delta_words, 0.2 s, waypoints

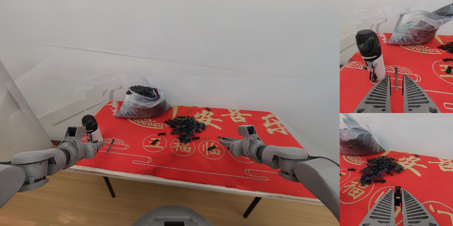R 280 513 530, -23 53 82, 96 0 27, 17. L -343 496 489, 1 57 82, 100 0 -1, 32. Base. Camera 605, 0 55 84, 100 -1 0

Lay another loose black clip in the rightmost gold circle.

R right 15 down 1 near 1 tipaway 0 close 17 L right 0 tipaway 0 open 1 B500500500
